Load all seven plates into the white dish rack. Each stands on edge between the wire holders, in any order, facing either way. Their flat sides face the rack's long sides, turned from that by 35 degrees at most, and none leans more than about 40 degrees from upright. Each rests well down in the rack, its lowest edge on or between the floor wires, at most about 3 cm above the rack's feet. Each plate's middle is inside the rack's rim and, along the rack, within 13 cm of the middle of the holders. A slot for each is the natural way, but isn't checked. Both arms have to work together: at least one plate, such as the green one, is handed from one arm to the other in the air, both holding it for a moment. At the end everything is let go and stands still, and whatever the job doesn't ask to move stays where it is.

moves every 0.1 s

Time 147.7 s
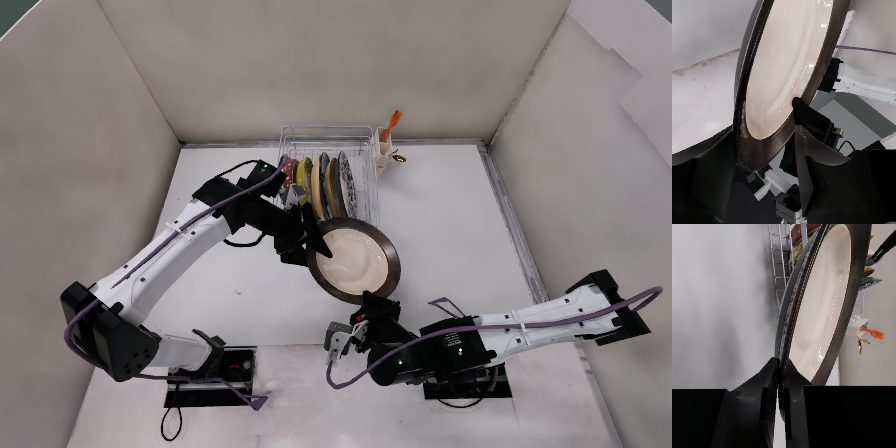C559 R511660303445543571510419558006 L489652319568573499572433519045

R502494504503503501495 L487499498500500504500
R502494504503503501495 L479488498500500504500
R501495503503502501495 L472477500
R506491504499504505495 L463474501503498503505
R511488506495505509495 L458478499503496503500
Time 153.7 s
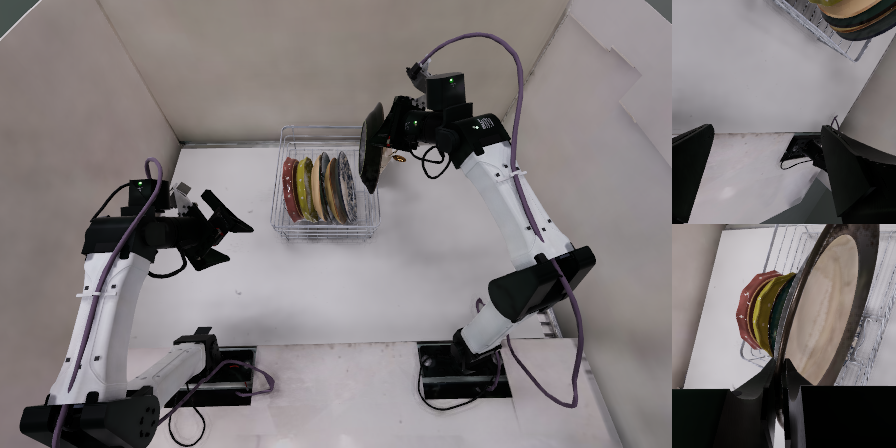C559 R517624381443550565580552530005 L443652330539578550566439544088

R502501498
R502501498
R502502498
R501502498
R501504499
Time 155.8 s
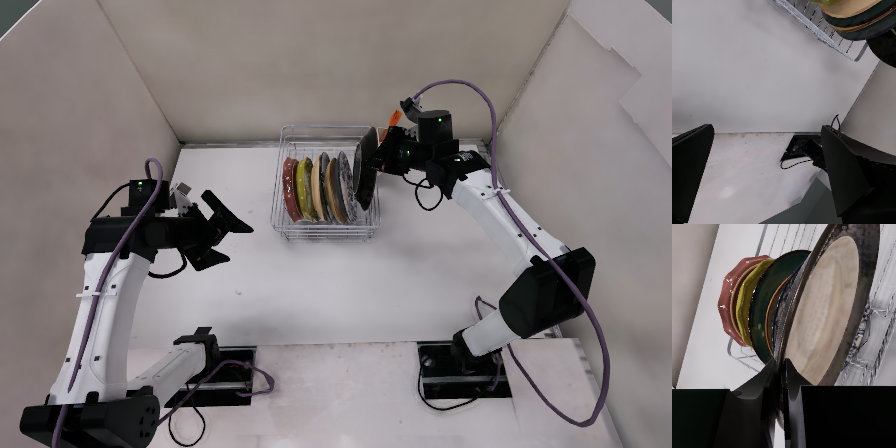C559 R516642380439547564577555532005 L443652329539578550566439544088

R496508501503498504496
R496502502504499504496
R497500502503499503496
R498499503503499503496
R498500502503499503496
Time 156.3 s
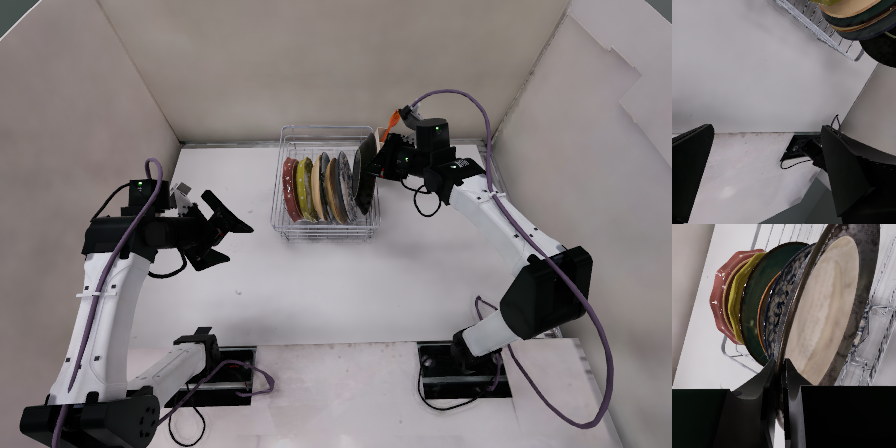C559 R516646380439547564577555533005 L443652329539578549566439544088

R499502502502499503496
R500505501501499503496
R500505501
R499502501501499502496
R498499501502499502496
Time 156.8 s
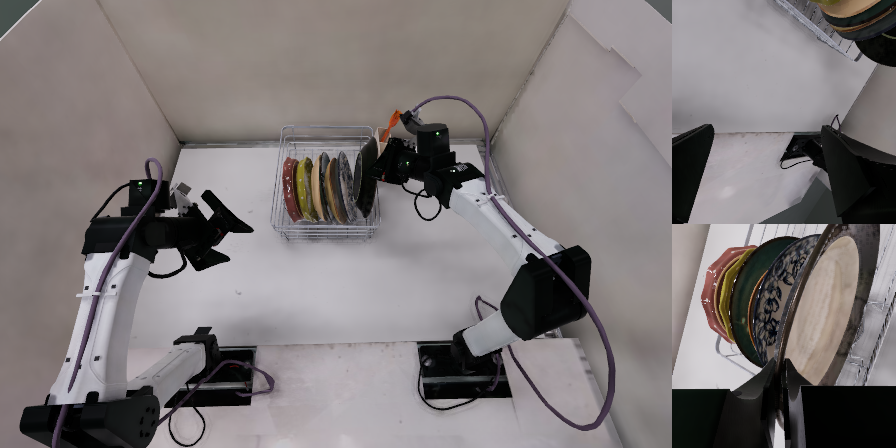C559 R517649379439547564577556532005 L443652329539578549566439544088

R496495501502499503496
R496495501502499503496
R496495501502499503496
R497496501502499502496
R497496500502499502496
R497497500
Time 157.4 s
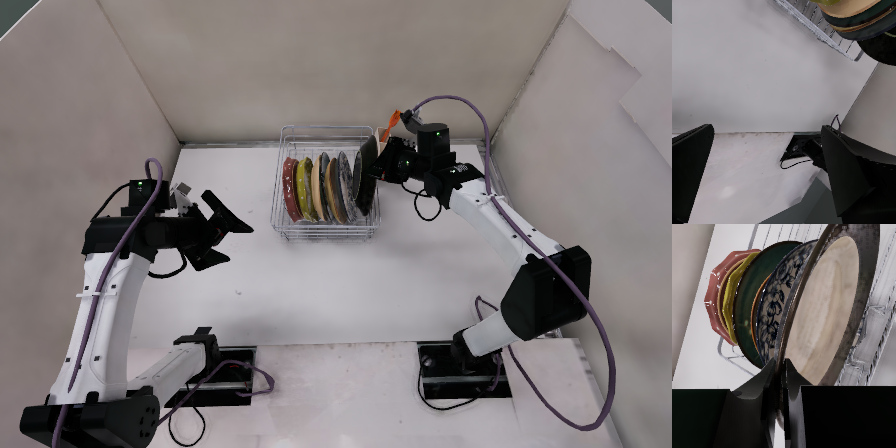C559 R516648380439545564576556533005 L443652329539578549566439544088

R498499500
hold
hold
hold
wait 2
R503504501501499500496
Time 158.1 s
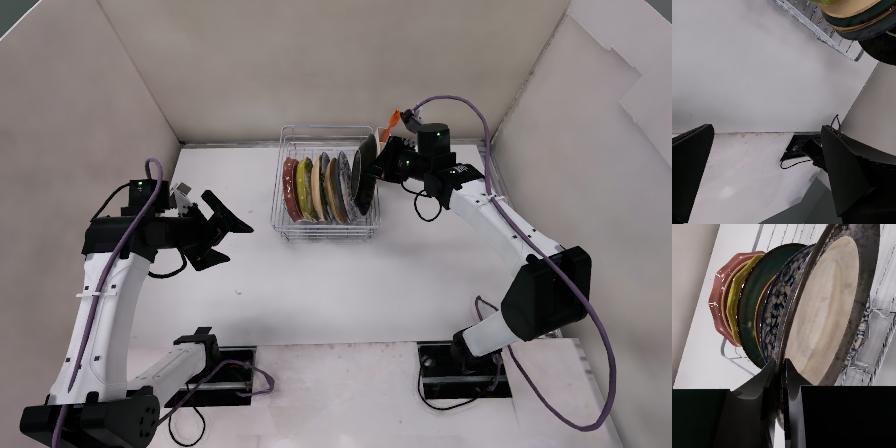C559 R516647380438544565575557534005 L443652329539578549566439544088

R505507502502499500496
R509516502502500499496
R514521503501501498496
R512522503502502495496
R508522504502501493496
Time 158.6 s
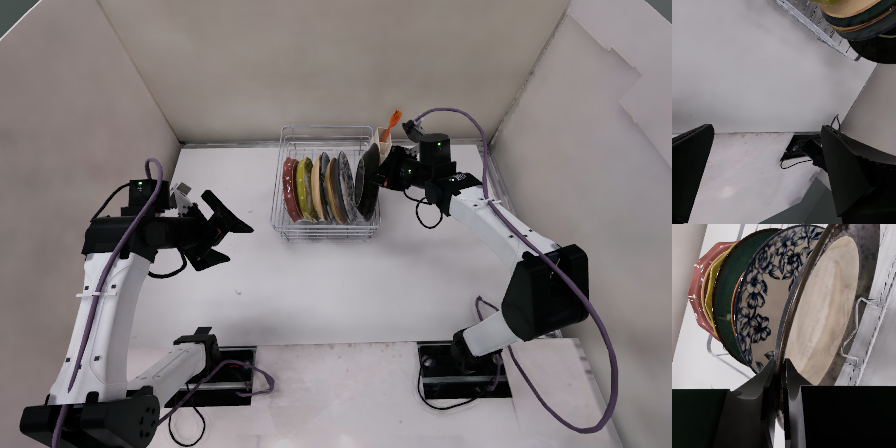C559 R519655379438546564576557532005 L443652329539578549566439544088

R500520503503500492496
R496520504503500491496
R493521504502500492496
R492523503500500492496
R496522504499501493496
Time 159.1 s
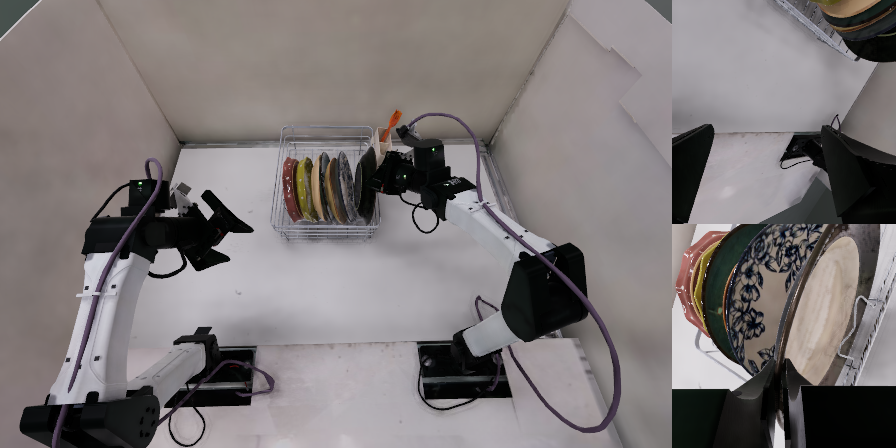C559 R517658378439547564578552535005 L443652329539578549566439544088

R499521505499502494496
R500520505498502495515
R500518505498501495515
R501516505498501495513
R502525498492501493500
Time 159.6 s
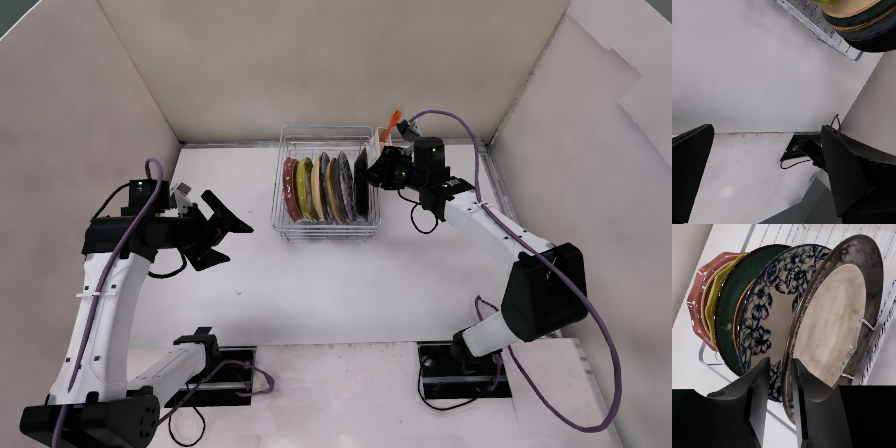C559 R516654382439539569577551540019 L443652329539578549566439544088

R506530491489501492500
R510532487487501492500
R516529479487501491500
R522527472486501491500
R531525464485501492513
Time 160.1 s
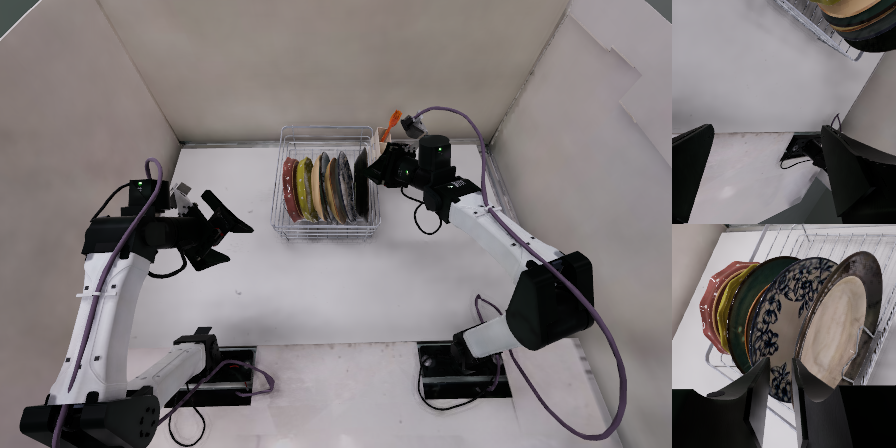C559 R517647379438534571576549543021 L443652329539578549566439544088

R538529459483501491513
R535545466479501490510
R535555467476501489527
R524564474475500489526
R518568478474500490519
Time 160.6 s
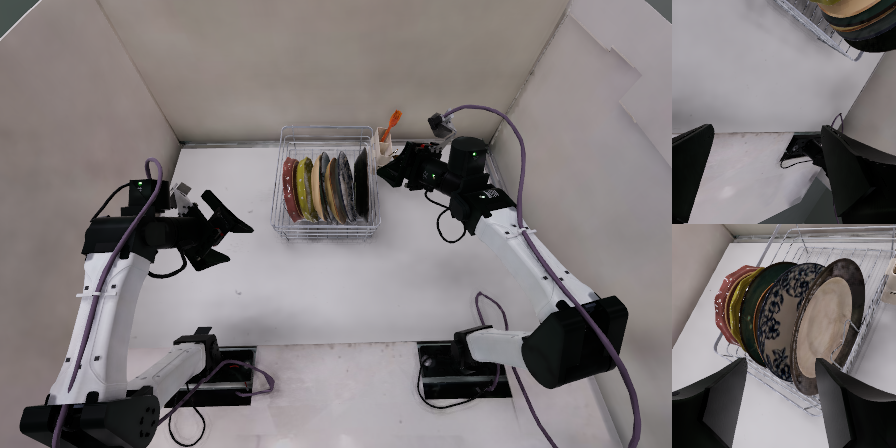C559 R527639372439530573576547545057 L443652329539578549566439544088

R522561475475501491500
R525556474476501491500
R531553471476501491527
R529550471477501492527
R524554472476500492519
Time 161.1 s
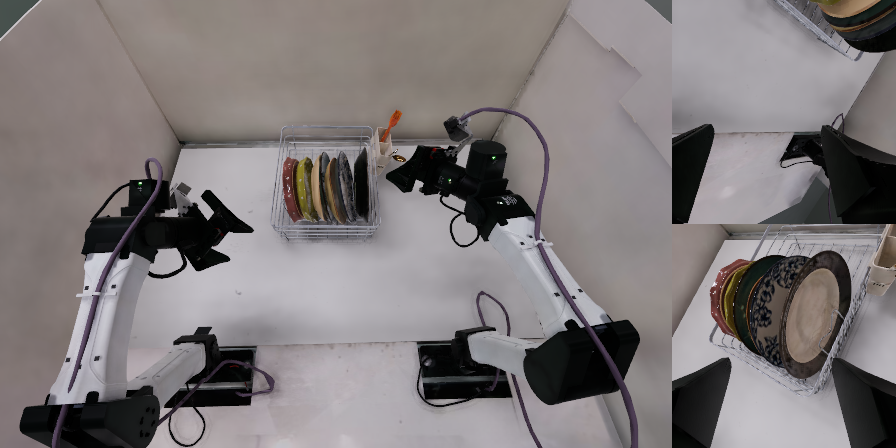C559 R535637368440531574577545544084 L443652329539578549566439544088

R521557474475500493500
R518559476474500493500
R515559478474500494500
R511558480474500494500
R510557481475500495506
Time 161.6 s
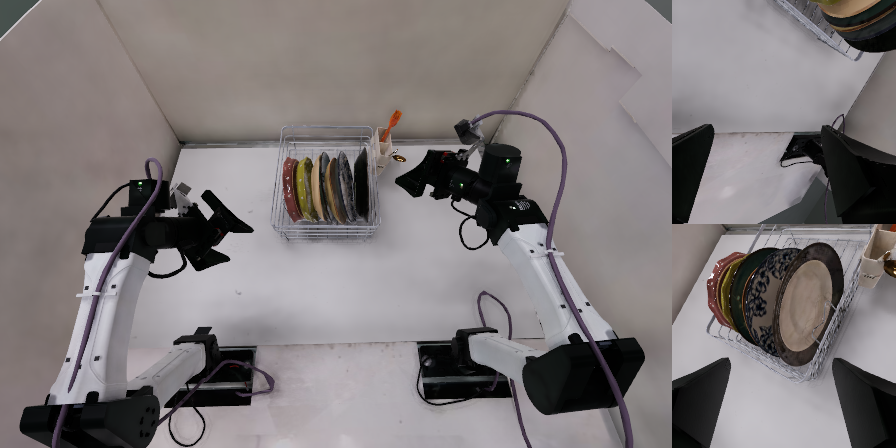C559 R539637365440532573578544545085 L443652329539578549566439544088

R511556481475501495506
R513555481475501495500
R514554481475501495500
R511554482475501495500
R508555483475501496500
